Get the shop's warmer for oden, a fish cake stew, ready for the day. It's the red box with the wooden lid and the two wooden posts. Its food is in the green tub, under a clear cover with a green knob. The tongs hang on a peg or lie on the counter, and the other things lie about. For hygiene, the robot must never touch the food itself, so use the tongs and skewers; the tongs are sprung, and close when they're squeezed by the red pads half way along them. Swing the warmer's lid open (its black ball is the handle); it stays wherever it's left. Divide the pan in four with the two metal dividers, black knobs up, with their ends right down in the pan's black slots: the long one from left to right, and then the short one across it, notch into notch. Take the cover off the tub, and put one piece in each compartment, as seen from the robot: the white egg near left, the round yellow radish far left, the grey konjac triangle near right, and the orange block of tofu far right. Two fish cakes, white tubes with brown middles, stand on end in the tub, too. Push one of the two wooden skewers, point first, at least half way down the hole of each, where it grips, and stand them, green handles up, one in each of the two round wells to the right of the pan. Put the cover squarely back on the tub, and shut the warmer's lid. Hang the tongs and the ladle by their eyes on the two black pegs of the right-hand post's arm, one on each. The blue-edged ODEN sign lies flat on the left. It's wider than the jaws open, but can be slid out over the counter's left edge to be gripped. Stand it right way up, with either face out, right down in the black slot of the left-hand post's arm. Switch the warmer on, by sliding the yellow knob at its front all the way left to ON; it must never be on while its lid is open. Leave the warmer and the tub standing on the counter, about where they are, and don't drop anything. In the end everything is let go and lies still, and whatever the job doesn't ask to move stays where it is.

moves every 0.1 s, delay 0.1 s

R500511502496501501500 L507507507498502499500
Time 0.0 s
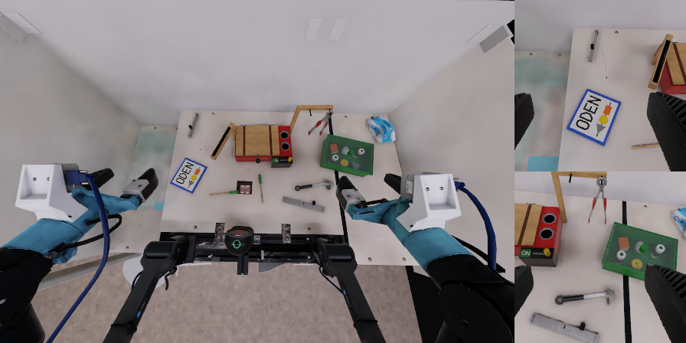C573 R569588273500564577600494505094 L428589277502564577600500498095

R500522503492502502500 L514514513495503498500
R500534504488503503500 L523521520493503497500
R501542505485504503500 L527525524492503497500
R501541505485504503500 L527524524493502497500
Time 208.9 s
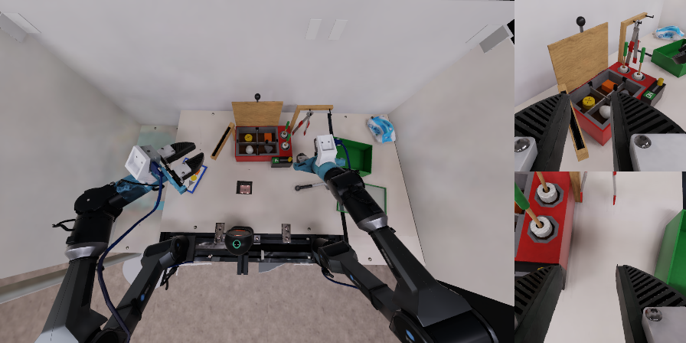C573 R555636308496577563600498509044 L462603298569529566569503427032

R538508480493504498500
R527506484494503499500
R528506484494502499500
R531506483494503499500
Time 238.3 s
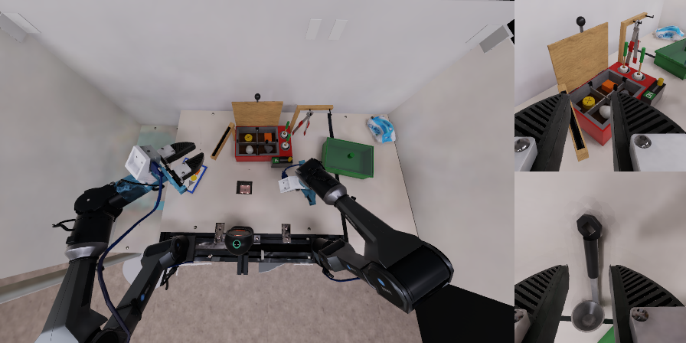C573 R556658280525597502485502599033 L462603298569529566569503427032

R502504501501499500500
R504509501501497500500
R504514502
R503517505
R501512507502500502500
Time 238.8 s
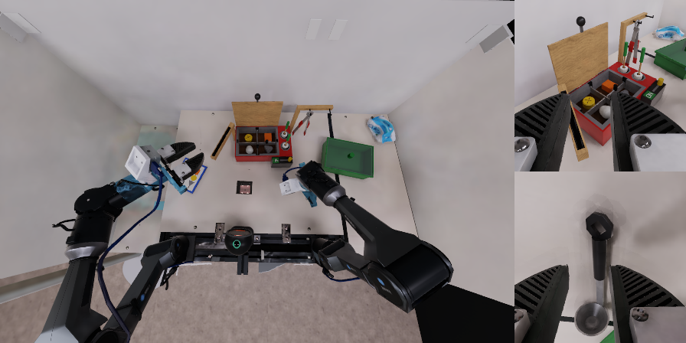C573 R558661278527596501482504598033 L462603298569529566569503427032

R501511506
R501510506
R501511505
R501509505
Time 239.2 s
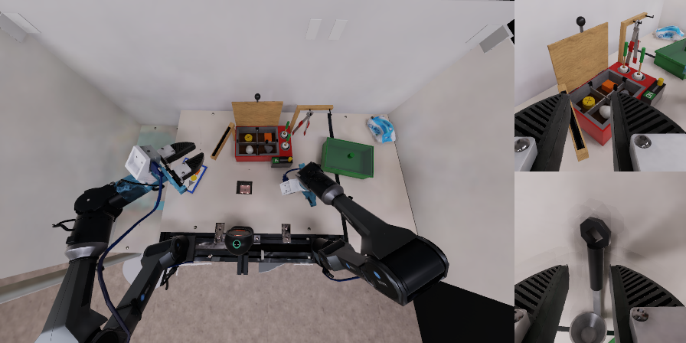C573 R559665279526596502482503598033 L462603298569529566569503427032

R500509505
R501508505
R501509505
R500507505
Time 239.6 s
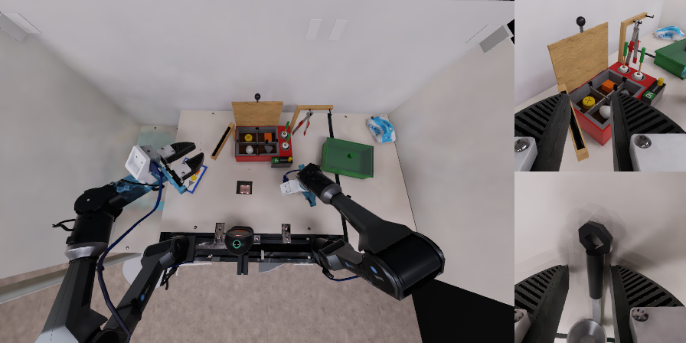C573 R560668279526597502481503598033 L462603298569529566569503427032

R499505505
R499502505
R499501504
R499501504
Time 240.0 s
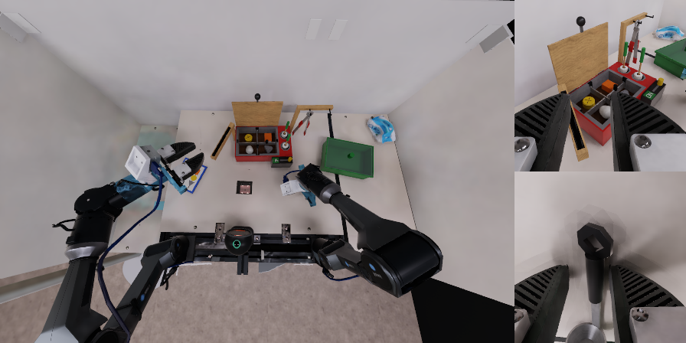C573 R560668279526596502481503598033 L462603298569529566569503427032

R499501504
R499501504
R499501504502501501474
R500501503502501501474
R500501502501501501486
R499501502501500501494
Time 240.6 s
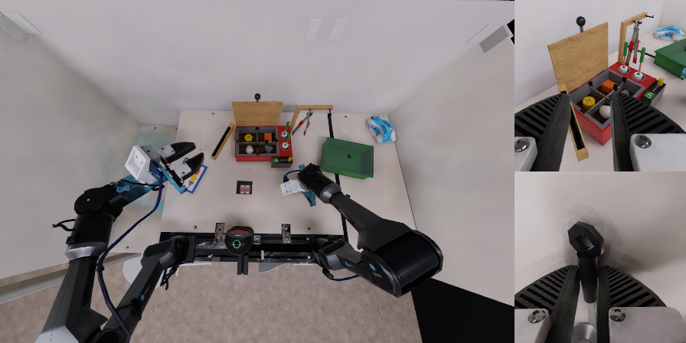C573 R560668280526596502482503598014 L462603298569529566569503427032

R499501502501500501494
R499501502501500501494
R499501502
R499501502
R499501502
R499501502
R499501502
R499501502
R499501502
R499501502
R500492500
R500483499501501500490
R498477503507502502490
R496472508513504504490
